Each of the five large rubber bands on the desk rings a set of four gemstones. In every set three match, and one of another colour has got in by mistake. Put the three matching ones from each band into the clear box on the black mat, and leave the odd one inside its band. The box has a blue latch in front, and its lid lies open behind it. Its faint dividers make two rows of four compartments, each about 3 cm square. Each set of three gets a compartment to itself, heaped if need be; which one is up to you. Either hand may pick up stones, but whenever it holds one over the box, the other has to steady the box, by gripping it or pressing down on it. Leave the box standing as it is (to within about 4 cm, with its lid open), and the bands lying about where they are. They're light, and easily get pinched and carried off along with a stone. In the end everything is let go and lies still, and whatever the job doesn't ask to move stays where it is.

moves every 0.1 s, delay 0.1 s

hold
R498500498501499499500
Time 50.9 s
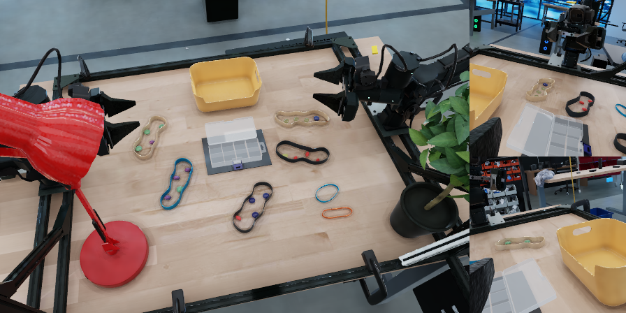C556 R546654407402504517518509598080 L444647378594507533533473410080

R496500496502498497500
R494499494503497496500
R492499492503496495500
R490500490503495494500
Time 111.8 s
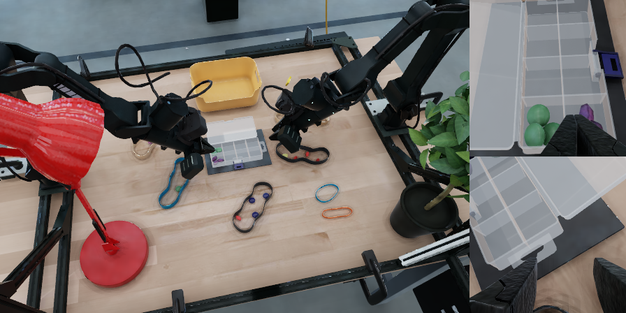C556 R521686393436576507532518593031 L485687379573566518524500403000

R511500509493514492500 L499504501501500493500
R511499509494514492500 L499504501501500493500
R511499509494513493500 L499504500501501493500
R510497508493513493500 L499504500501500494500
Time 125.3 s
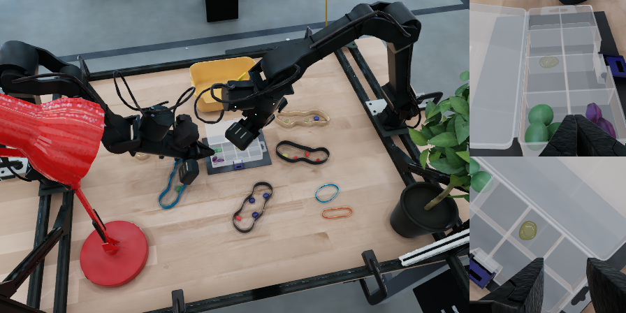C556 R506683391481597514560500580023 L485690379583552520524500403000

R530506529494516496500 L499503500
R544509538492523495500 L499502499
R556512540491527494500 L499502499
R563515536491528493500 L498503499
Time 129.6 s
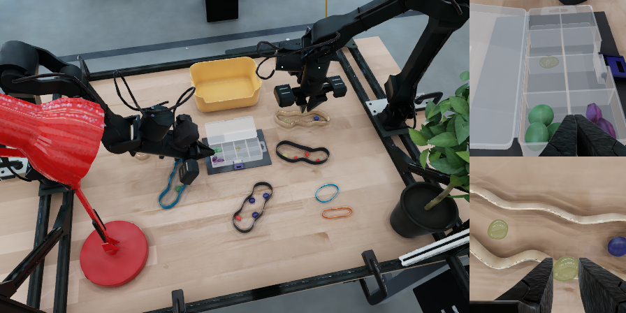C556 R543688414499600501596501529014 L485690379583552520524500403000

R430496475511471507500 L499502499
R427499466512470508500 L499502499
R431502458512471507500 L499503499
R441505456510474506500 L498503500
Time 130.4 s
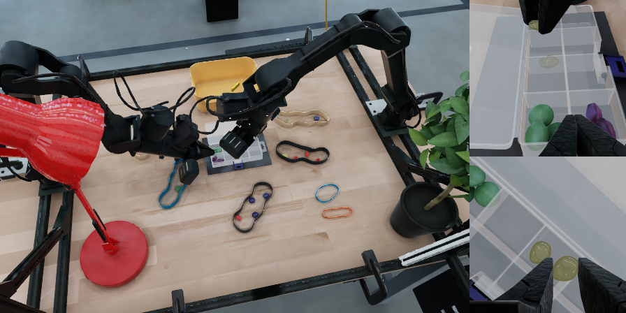C556 R501690390478596517558499581014 L485690379583552520524500403000

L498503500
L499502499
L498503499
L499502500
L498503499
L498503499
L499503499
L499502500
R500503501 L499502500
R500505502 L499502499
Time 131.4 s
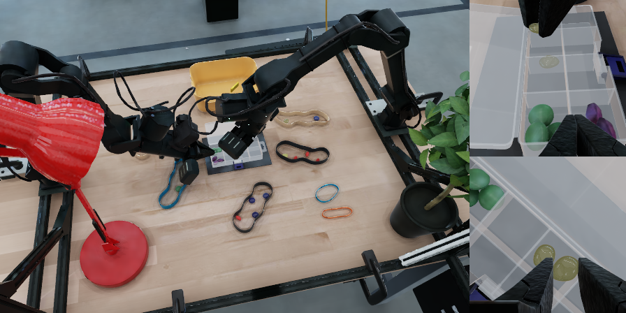C556 R500690390477596517558499581014 L485690379583552520524500403000

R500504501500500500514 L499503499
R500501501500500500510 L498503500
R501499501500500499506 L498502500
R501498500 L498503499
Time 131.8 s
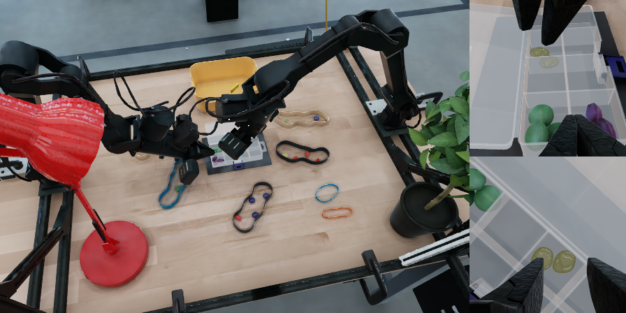C556 R500691390478596517558499581024 L485690379583552520524500403000

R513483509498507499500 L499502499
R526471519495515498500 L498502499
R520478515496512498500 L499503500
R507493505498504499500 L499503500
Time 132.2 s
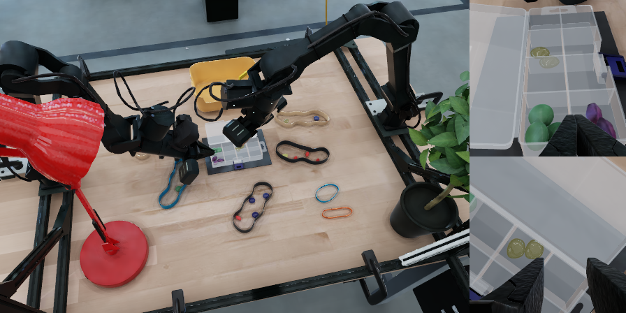C556 R506684395482597516567500574023 L485690379583552520524500403000

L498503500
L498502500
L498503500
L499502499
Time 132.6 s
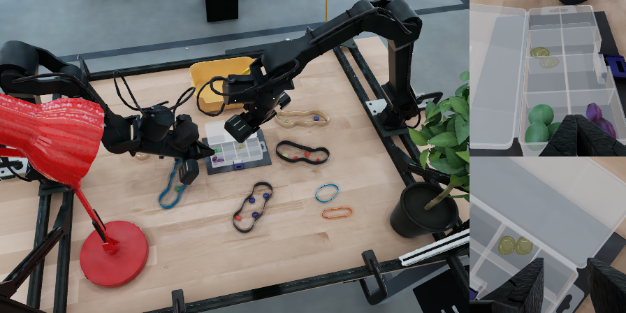C556 R507683395482597516568501573023 L485690379583552520524500403000

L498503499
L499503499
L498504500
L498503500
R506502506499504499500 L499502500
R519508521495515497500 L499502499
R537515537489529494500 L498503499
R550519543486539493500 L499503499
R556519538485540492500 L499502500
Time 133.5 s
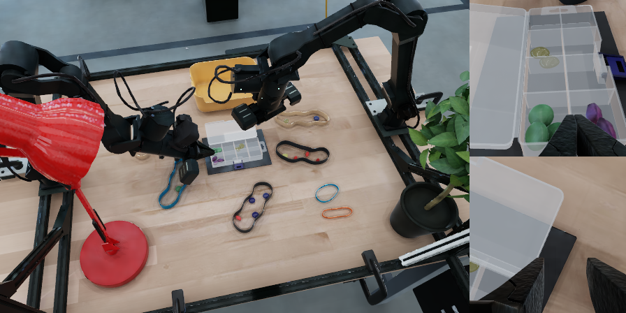C556 R517687406491599510585502552023 L485690379583552520524500403000

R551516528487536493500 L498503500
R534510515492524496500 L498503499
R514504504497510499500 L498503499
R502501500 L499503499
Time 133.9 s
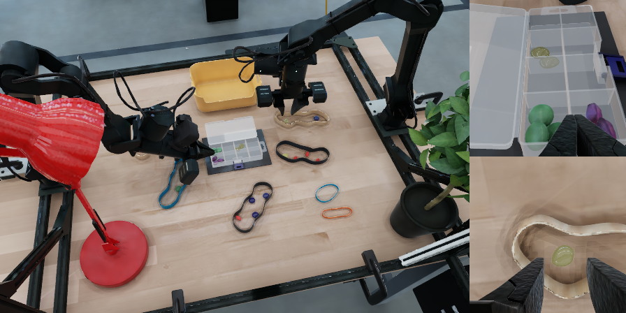C556 R534692416501600498599499512023 L485690379583552520524500403000

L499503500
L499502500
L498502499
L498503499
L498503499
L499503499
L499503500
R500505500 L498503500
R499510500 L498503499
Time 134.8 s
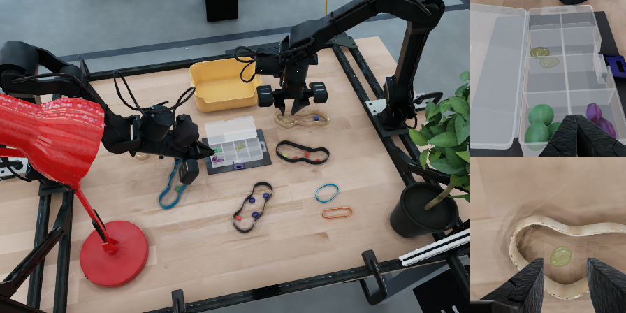C556 R534692416500600498599500511023 L485690379583552520524500403000

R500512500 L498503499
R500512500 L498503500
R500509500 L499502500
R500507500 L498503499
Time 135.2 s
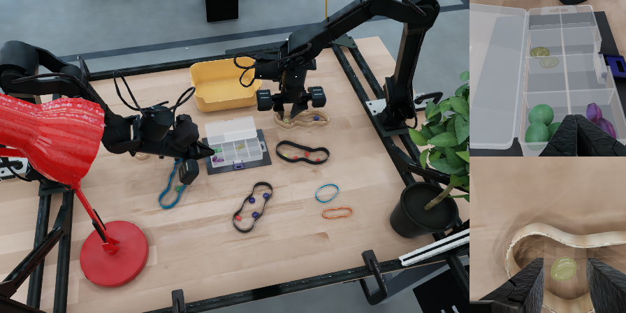C556 R534696416500600498599500511023 L485690379583552520524500403000

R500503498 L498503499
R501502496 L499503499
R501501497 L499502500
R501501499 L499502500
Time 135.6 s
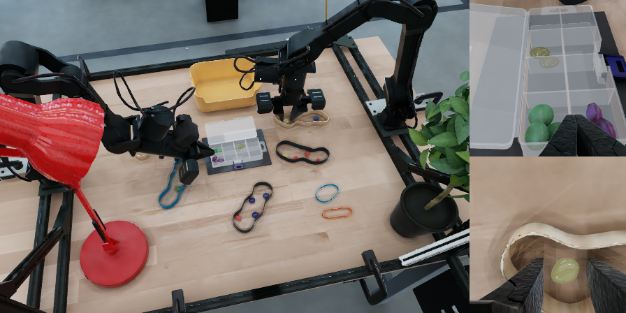C556 R534698415501600498599500512023 L485690379583552520524500403000

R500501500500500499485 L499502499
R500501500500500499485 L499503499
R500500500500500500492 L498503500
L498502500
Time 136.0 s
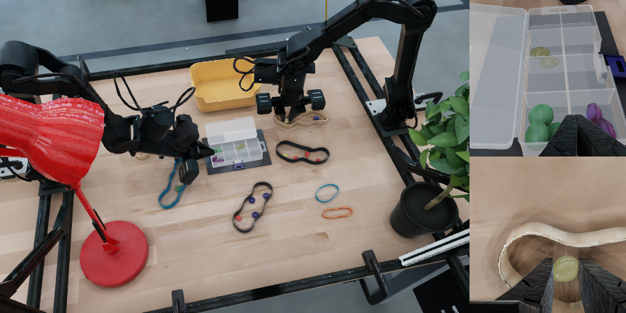C556 R534698415501600498599499512013 L485690379583552520524500403000

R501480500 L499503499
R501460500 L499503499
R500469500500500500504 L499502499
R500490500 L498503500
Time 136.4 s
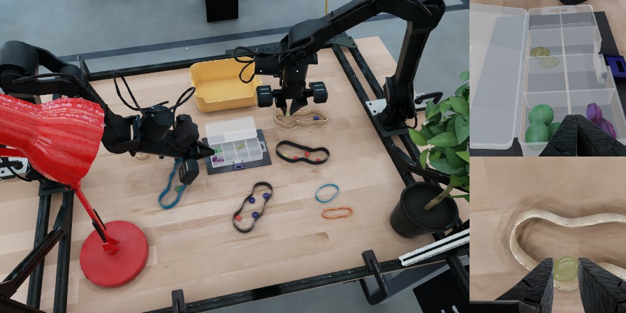C556 R534689415501600498599499512013 L485690379583552520524500403000

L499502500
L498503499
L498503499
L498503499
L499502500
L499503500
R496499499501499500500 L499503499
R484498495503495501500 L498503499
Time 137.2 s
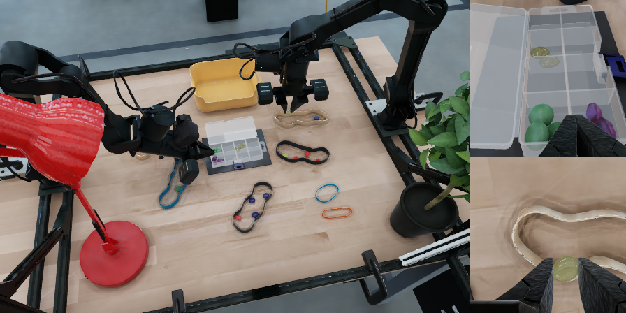C556 R534688415501600498599499512013 L485690379583552520524500403000

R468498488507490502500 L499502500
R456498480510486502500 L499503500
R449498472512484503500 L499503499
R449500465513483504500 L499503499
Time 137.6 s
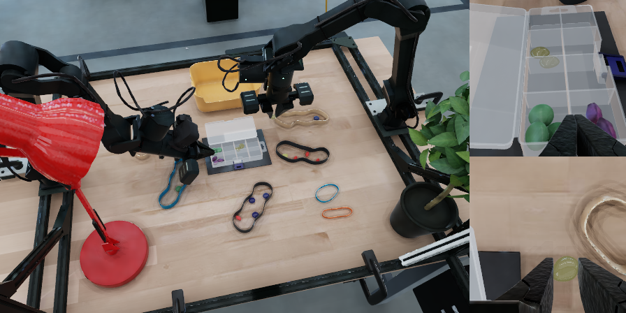C556 R520688409498600508597500526013 L485690379583552520524500403000

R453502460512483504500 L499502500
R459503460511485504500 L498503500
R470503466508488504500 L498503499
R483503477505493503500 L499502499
